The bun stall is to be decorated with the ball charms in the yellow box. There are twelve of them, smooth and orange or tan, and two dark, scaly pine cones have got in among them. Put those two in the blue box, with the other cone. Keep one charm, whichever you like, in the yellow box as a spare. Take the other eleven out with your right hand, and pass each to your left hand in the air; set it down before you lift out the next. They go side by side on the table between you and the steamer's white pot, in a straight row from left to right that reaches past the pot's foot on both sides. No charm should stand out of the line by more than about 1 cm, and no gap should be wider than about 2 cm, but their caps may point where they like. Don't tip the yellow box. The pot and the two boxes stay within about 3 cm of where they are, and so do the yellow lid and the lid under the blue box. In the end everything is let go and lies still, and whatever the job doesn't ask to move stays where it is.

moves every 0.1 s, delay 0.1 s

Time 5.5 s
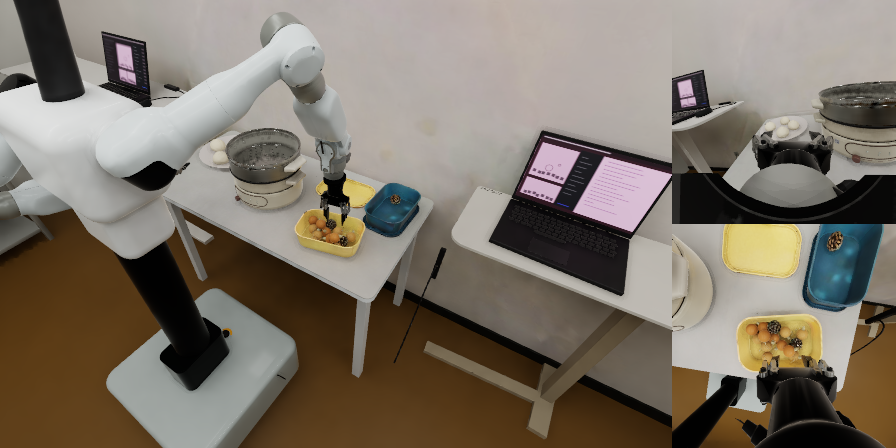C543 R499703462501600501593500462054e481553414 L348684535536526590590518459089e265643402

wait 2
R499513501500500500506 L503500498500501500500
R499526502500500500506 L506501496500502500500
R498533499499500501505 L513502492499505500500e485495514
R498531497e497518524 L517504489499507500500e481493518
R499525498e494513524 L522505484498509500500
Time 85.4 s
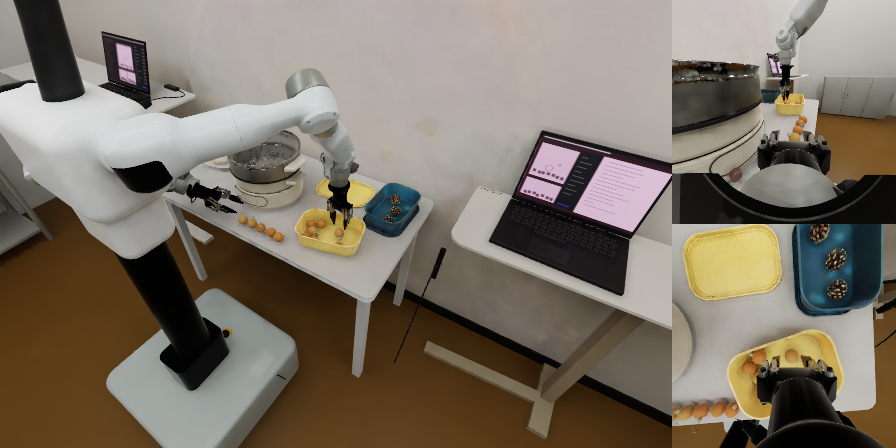C543 R503722476501600501579500439050e488578416 L410712494592531477476500403057e268653473

R499514499 L507497493500499500500
R499510498 L507498493
R499506499 L509497491500499500500
R500503500 L510497491500498500500
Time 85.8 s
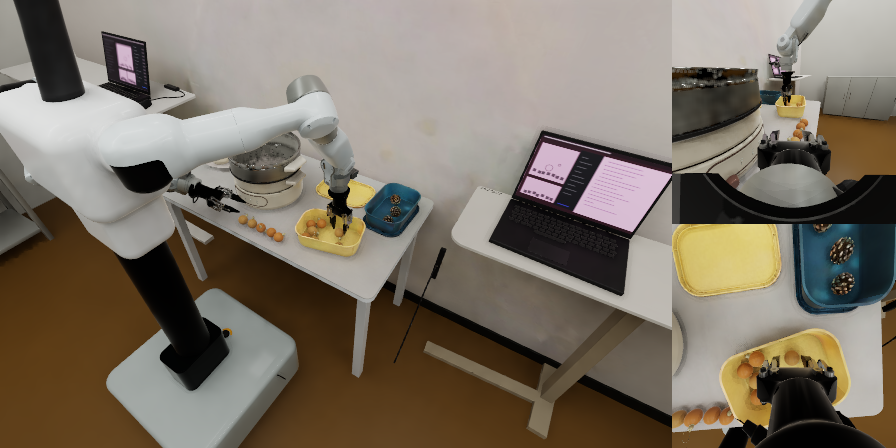C543 R503726476501600501579500439050e488581417 L413711492593531479478501402057e269654472

R500502500 L510496489499498500500
R499502500 L510496489499498500500
R499503500500500500493 L511496489
R499503500500500500493 L511496489500498500500
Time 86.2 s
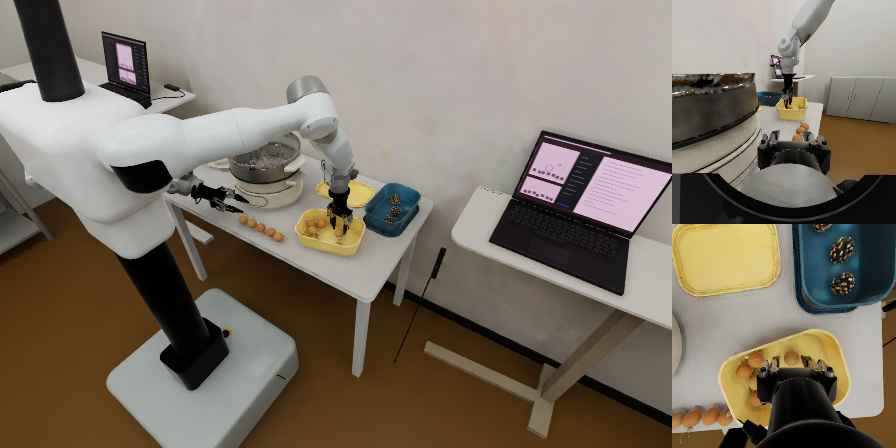C543 R503726476501600501579500439049e488581417 L418709489593531482481501402057e270656470

R499502500500500500475 L510496490
R500501500500500500478 L510496489500498500500
R500501500500500500485 L510496490500498500505
R500501500500500500489 L511495488499498500500
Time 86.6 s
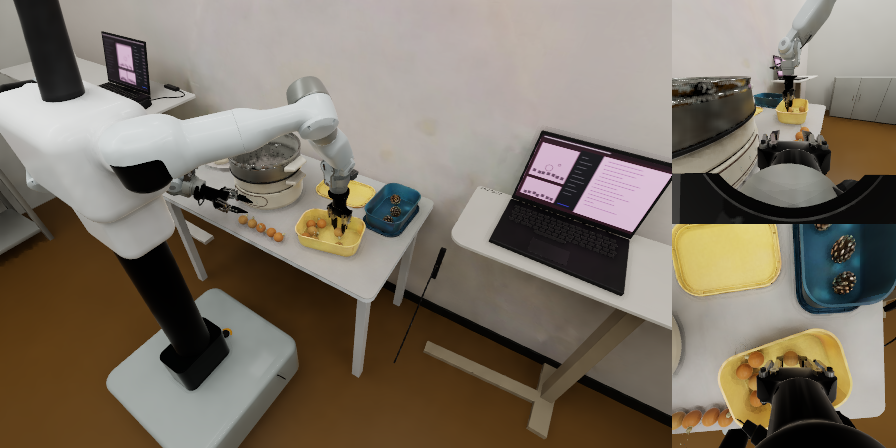C543 R503727476501600501579500439036e488582417 L422707486594531486485501401058e272658468

R500495499500500500489 L511496490
R500490499500500500489 L511496489499498500500
R500476500 L510496491
R501465500 L510495489500498500500
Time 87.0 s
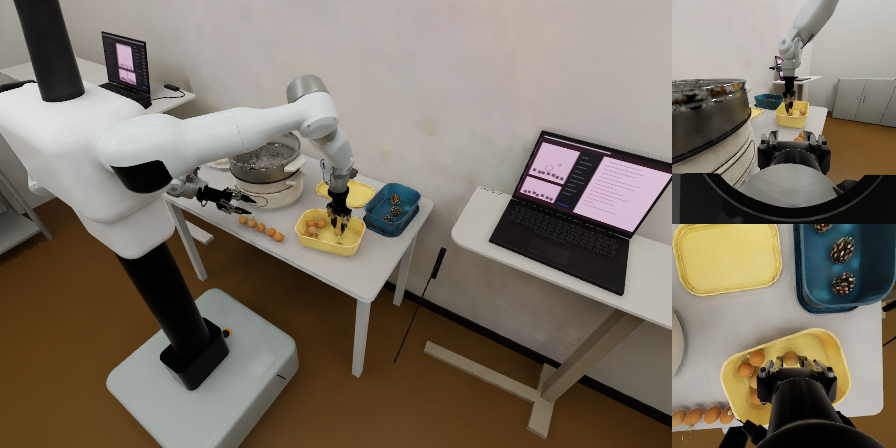C543 R502723476501600500579499439036e488579416 L426704484594531488488500401061e273660466

R502474502 L506498493
R499474501501499500490 L506498491
R494469498 L508498493500499501500
R496475501500499500490 L507497493
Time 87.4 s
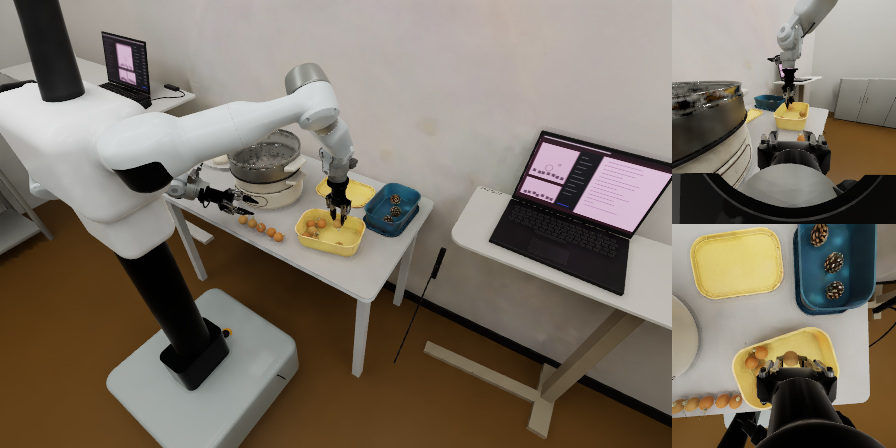C543 R501712476501600500580500440036e488573413 L429704481594532491490501401061e275661464

R490483502500496500490 L508495493500499500500
R480486499500493500490 L509497494500498500500
R471488501500490500490 L512495491
R468493501500488500490e493484506 L511497491500498500500
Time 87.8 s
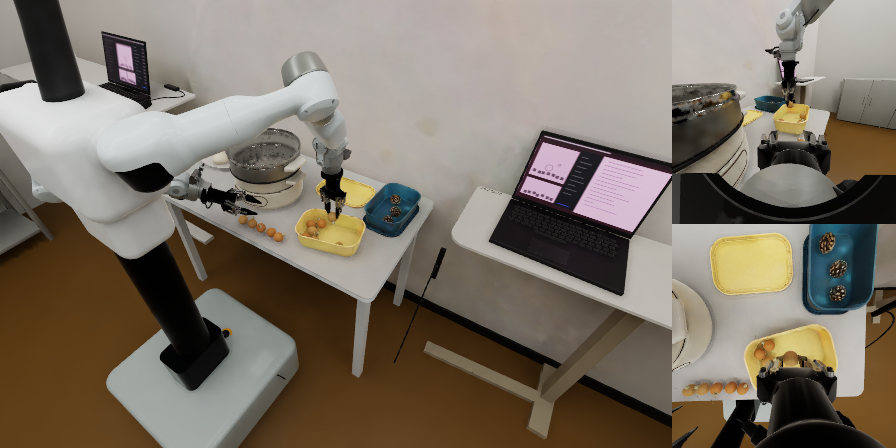C543 R494706476501600500585499447036e487567412 L432702479595531492492501400061e277663462

R466496501500488500490e491484511 L512496493e509507491
R466496500500488500490 L512496492499499500500
R466496501500488500490 L511500493
R465496501500488500490 L512501495500499500500
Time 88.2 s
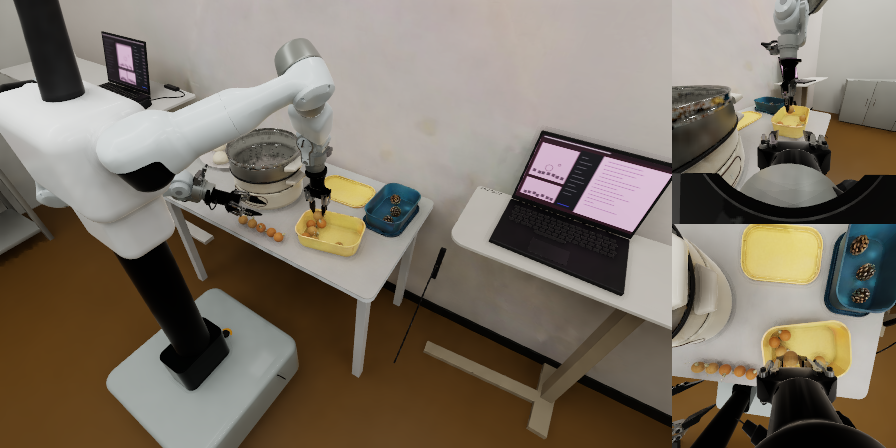C543 R481706476501600501593500462036e485562415 L437700477595531494494500400061e281666460

R465496502500488500490e488485516 L513502497
R466496502500488500490e485483519 L514500499
R468496500500487499490 L514501501
R467497500500488500490 L514502501
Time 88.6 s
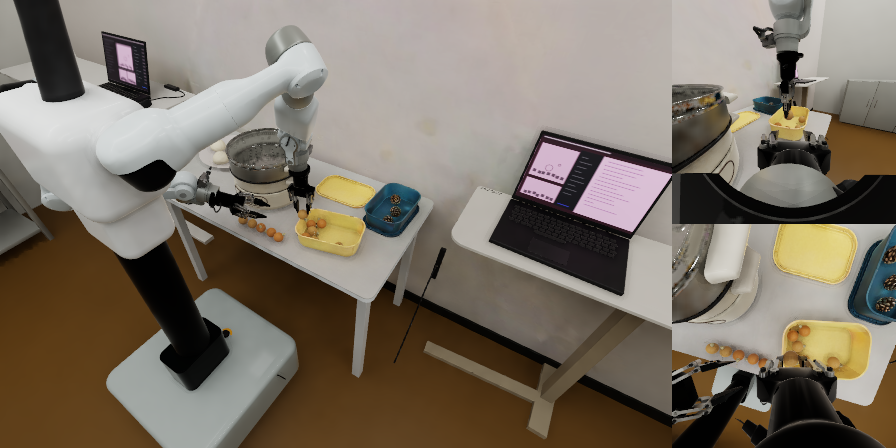C543 R467705476501600501598499479036e480558420 L442701475595531495495500400061e285668458

R465497501500489500490e484487519 L513503501
R468496502500490500490e480484522 L512502502
R480497499499493499490 L508501502
R485498500500496499490 L507500502
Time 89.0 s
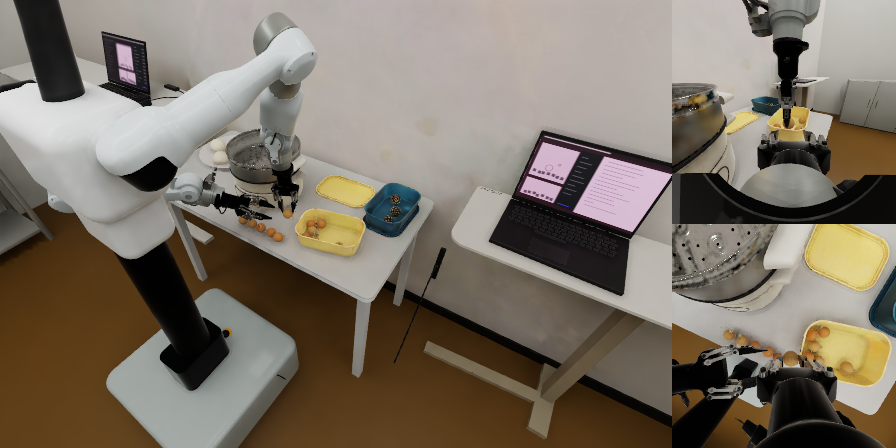C543 R455704477500600501600500492036e476554426 L445703475595531495495500400061e289669458

R485498500500497500490 L506501502
R484498501e486491513 L506500502
R488498501500498500490e485490513 L505500502
R494498500 L505499502
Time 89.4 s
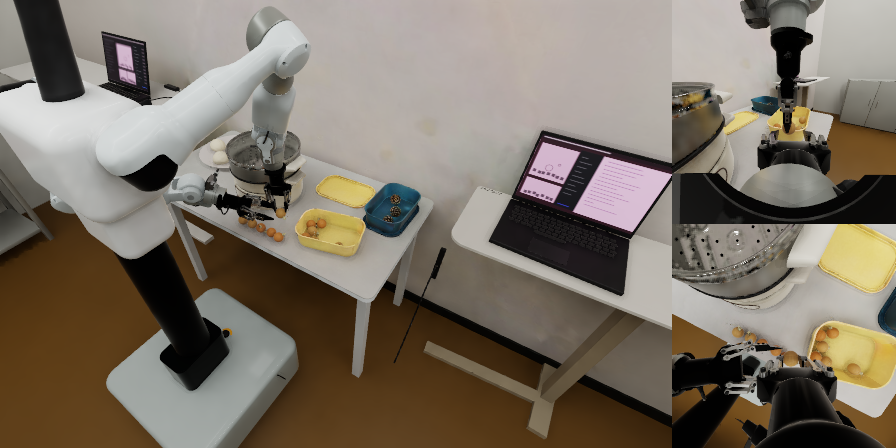C543 R450704477500600501600500495036e472552430 L447703475595531495495500400061e290670458

R495499500 L505499502
R494499500 L505499502
R492499500 L505499502
R492499500 L505500502
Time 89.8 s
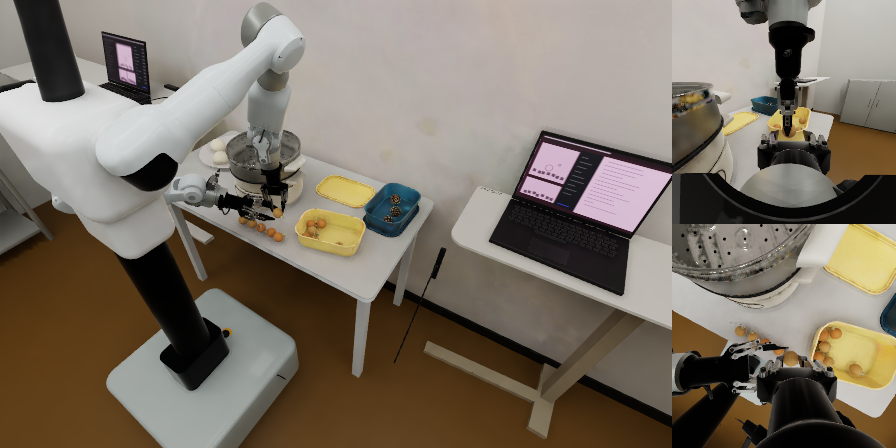C543 R447704477500600501600500495036e470551432 L448703474595531495495500400061e291670458

R492499501 L505499502
R494499500 L504499502
R497500500 L503499503
L503499503
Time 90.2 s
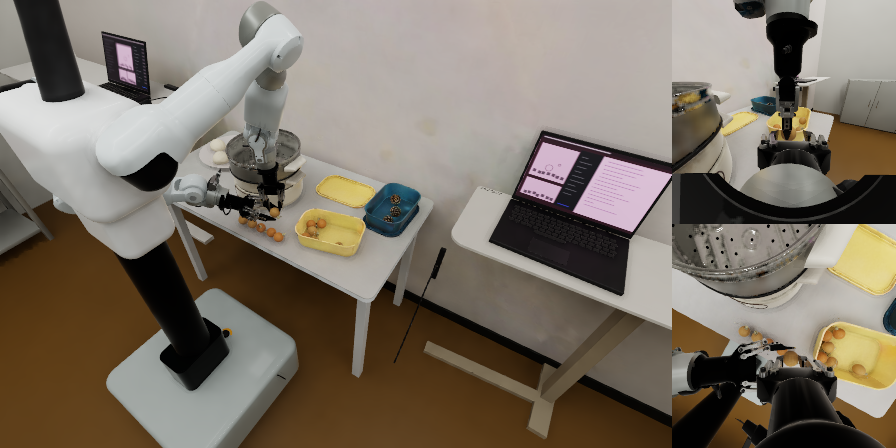C543 R445704477500600501600500495036e469551433 L448704475595531495495500400061e292670459

L503498502
L503498502
L501499501
hold
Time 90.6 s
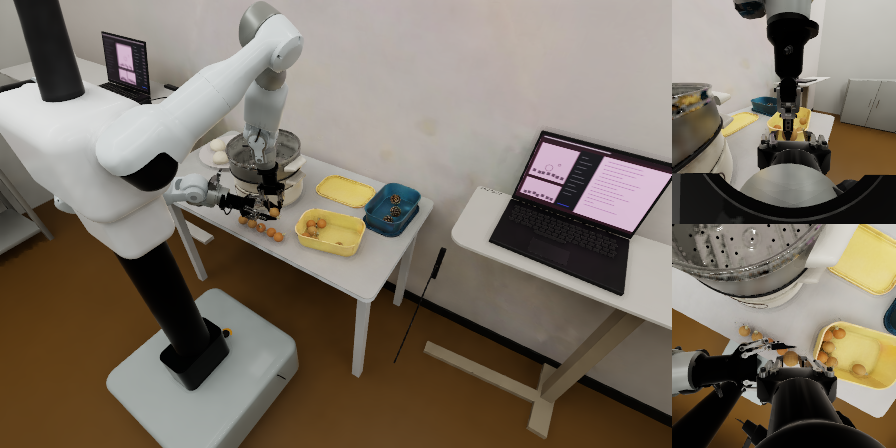C543 R445704477500600501600500495036e469551433 L449703475595531495495500400061e292670459

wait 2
L501500502500499500494
L500500504500499500494
L500500502500500500464
L500500502500500500467
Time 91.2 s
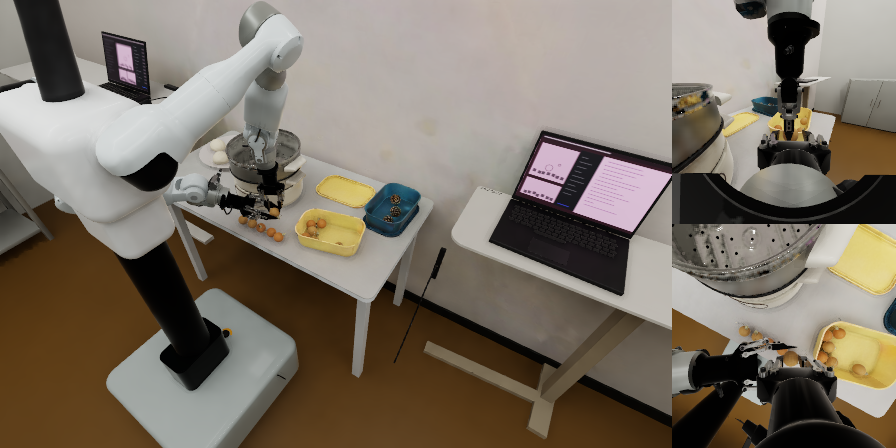C543 R445704477500600501600500495036e469551433 L449703476595531496495500400046e292670459

L500500502500500500477
L499500501500500500489
L499500501500500500489
L499500501500500500489
R500499499500500500514
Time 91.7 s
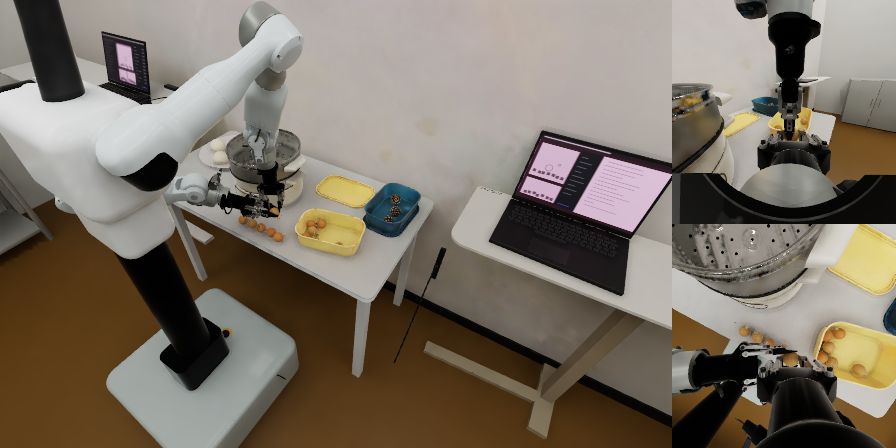C543 R445704477500600501600500495036e469551433 L449703476595531496495501400035e292670459

R500499499500500500510
R501498499500500500507 L500505500
R501496500 L500508499
R501494500 L496515501
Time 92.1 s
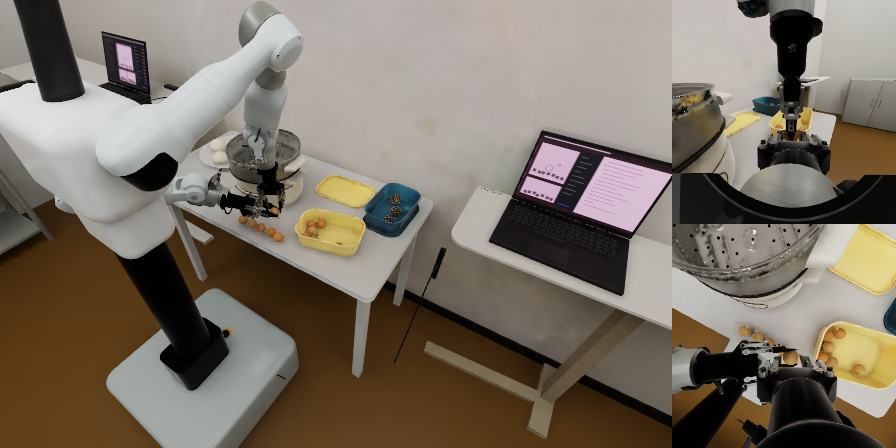C543 R445703477500600501600500495044e469550433 L449705477595531496496501400035e292670459

R502492500 L492518502500501500490
R505492501 L482519506499503501490
R507493501500499500500 L475515510499503501490
R512496501500498500500 L470510515500503501490
